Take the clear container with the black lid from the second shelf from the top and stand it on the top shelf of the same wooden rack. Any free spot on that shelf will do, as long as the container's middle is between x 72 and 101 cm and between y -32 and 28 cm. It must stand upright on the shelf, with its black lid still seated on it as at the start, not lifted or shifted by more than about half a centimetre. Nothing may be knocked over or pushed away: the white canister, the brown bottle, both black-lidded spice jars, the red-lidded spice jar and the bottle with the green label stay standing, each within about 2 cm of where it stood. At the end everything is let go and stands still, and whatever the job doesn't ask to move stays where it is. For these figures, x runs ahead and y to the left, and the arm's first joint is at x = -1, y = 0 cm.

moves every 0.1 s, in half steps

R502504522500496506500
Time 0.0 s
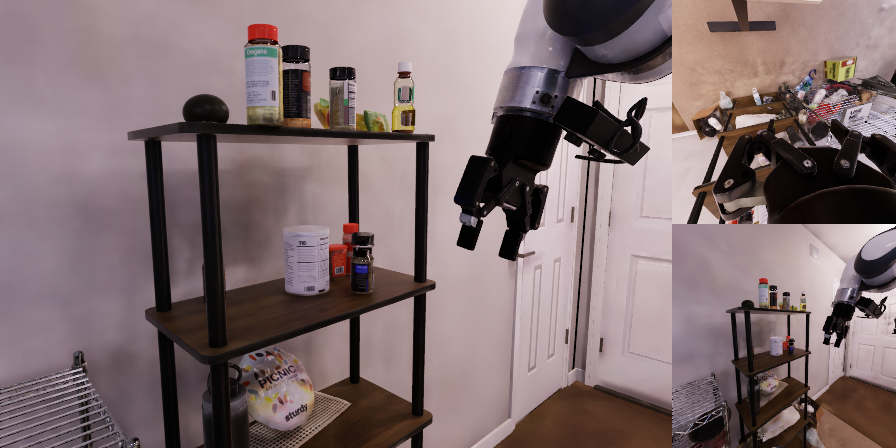C509 R547536378470595493424472441087e646460293

R503508544503494512500
R506514572505490518500
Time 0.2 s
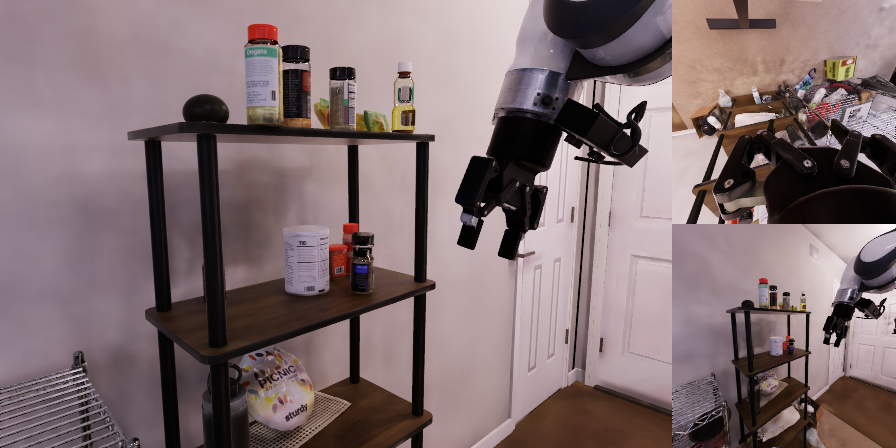C509 R548536381469595494426472439087e646460294

R505518590508488523500
R503522594508486525500
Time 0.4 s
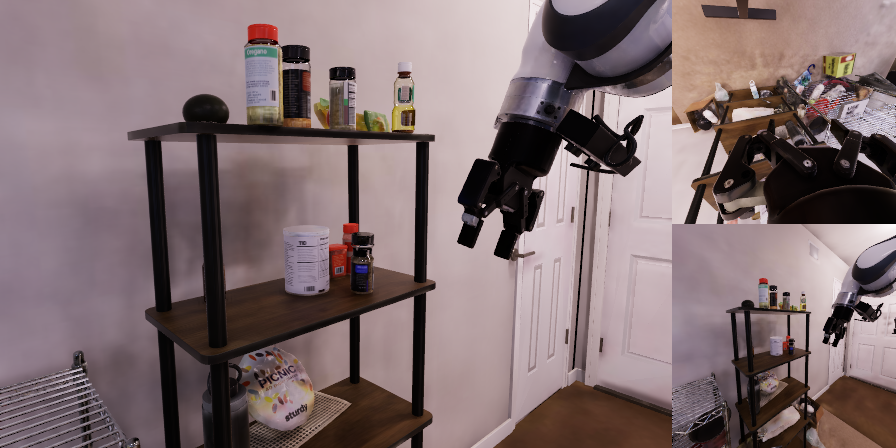C509 R549537388464593495429469437087e646459297

R502522596510486527500
R500520596510486527500
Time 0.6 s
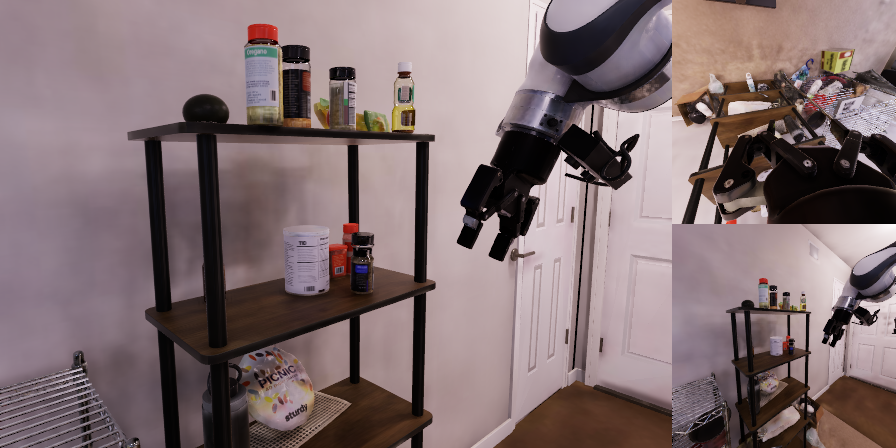C509 R550539395458591496433466434087e645458300

R500518598512486527500
R498516600516486525500
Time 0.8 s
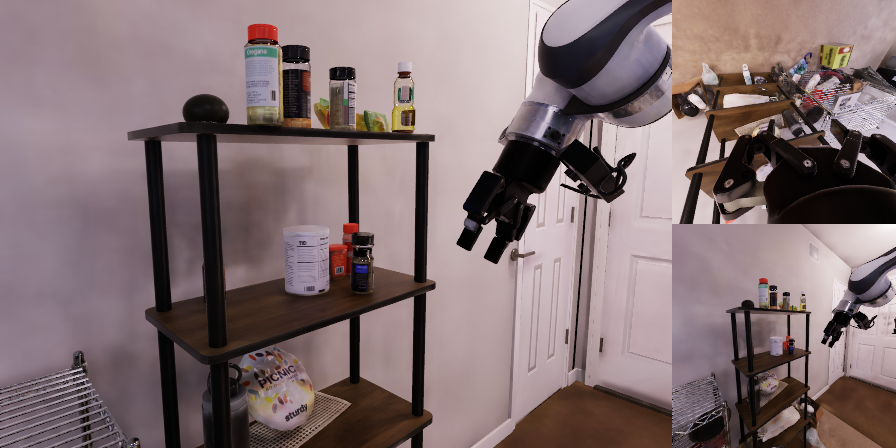C509 R551541401452588497437464431087e644458304

R498514604518486525500
R496512607518488525500
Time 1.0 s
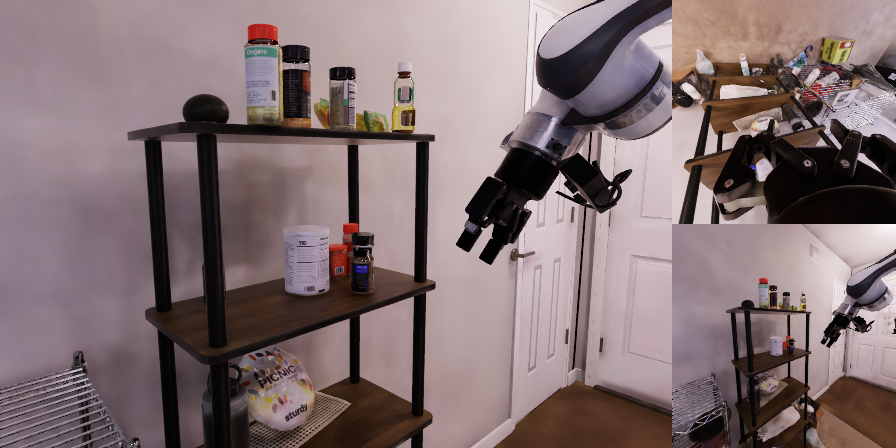C509 R552542408447585499442463428087e643457308

R496512609520488525500
R497512613522490522500
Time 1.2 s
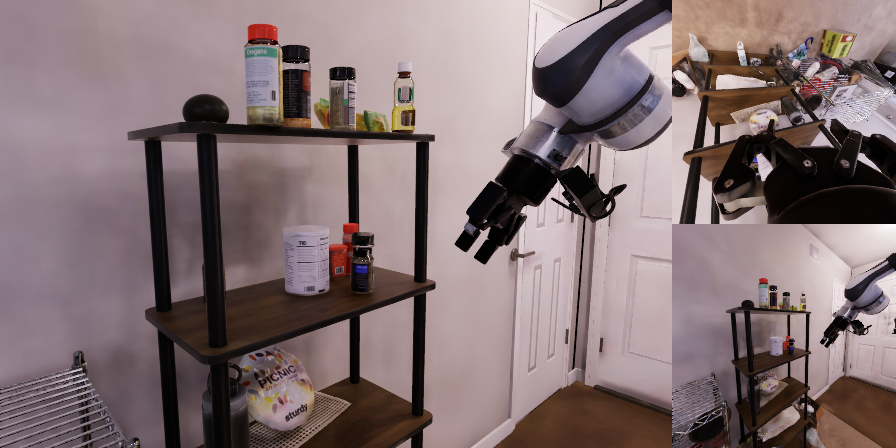C509 R552544415442581501446462425087e642457312

R499512614524490522500
R499512614526490520500
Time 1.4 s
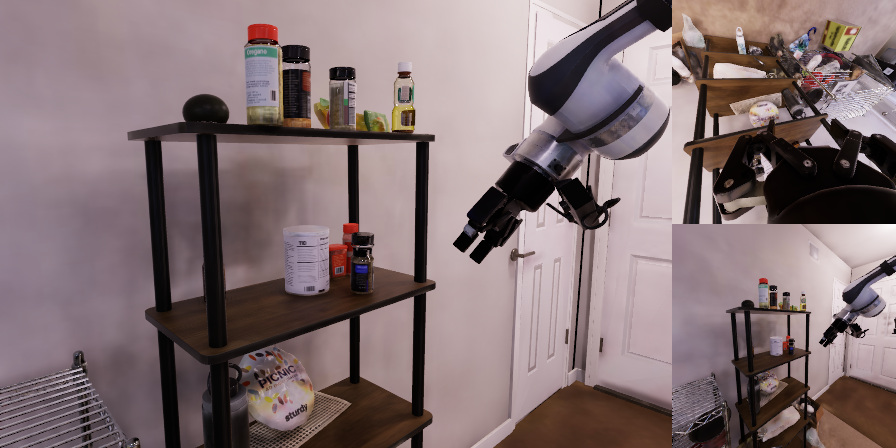C509 R553545422437577504450463422087e640456316

R499514616528490520500
R501514618529492518500
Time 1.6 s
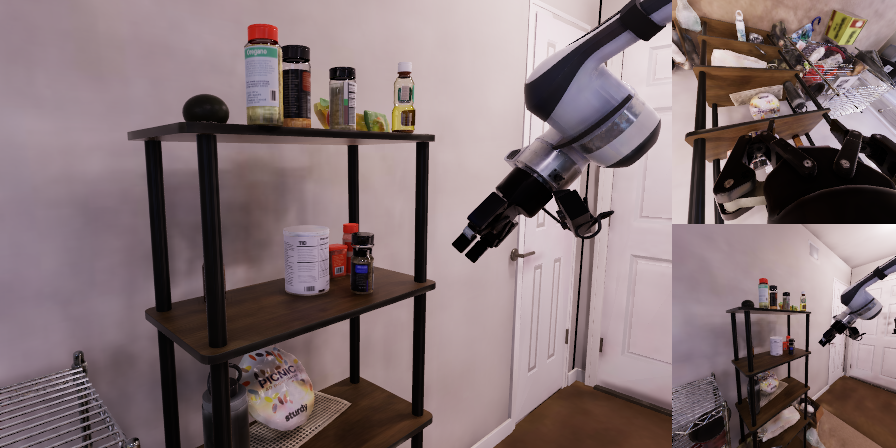C509 R553546427433574506453464420087e638456320

R499514620531494518500
R499514620533494515500
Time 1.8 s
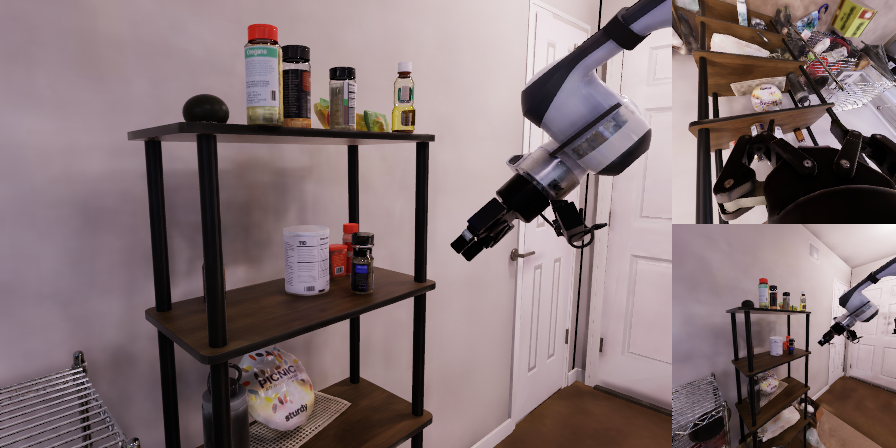C509 R554547436428569511456467416087e633456325

R499516620535494513500
R491516617535494513500
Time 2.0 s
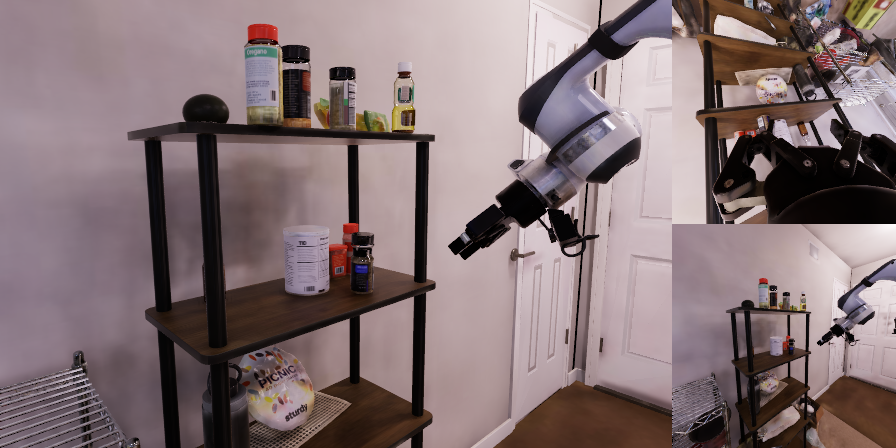C509 R554548444425564516458472414087e627456329

R481516616537494513500
R477514610535494511500
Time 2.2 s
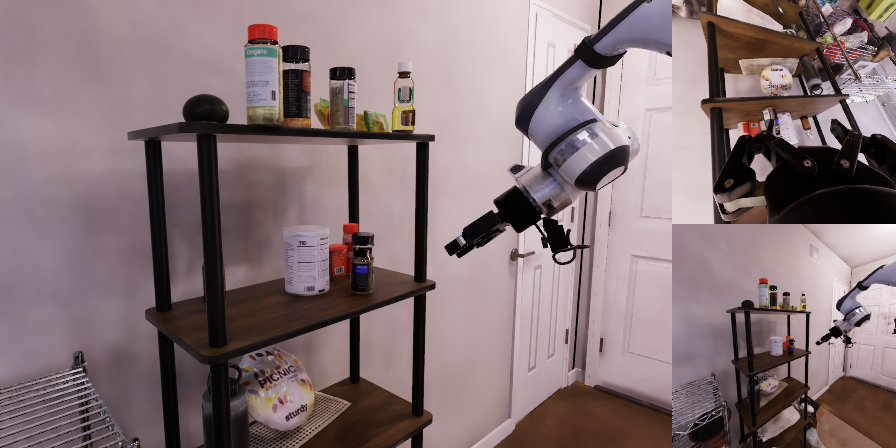C509 R554549449423560519459476412087e622457332

R466516603535496507500
R461514593533496505500
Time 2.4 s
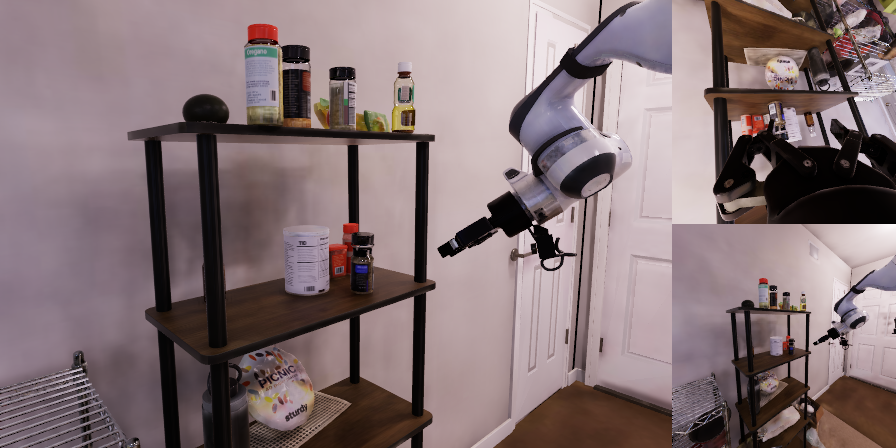C509 R551551457421556525460483410087e614459337

R462512583529496506500
R468510573525496506500
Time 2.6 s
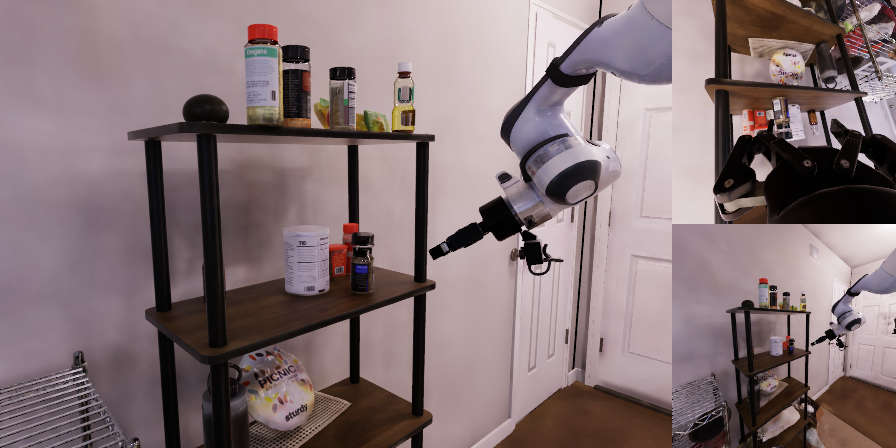C509 R548552462420553528461488409087e609461340

R476506558520498504500
R478502548516498505500
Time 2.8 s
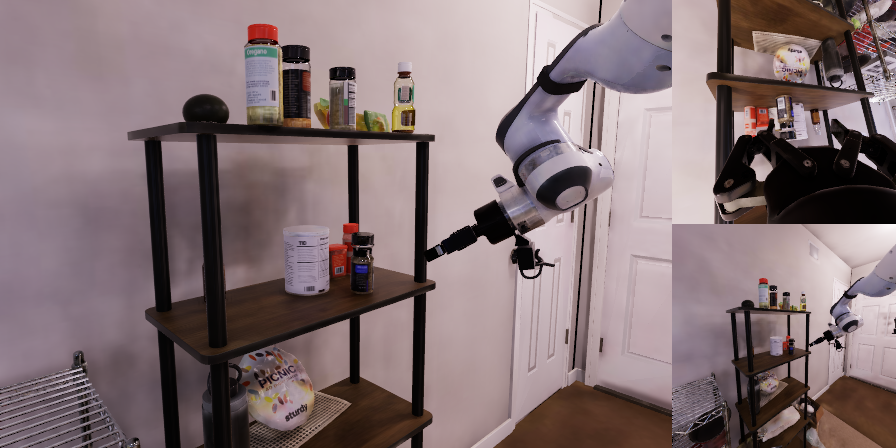C509 R547553465419551530461492408087e605462342

R479498540514498503500
R479494534514498503500
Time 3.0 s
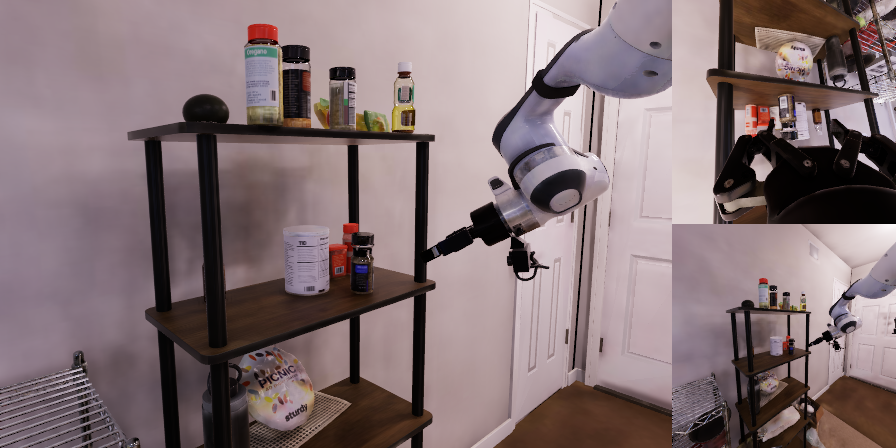C509 R545554467419550531461494408087e603463343

R480494530512498503500
R480494528512498503500
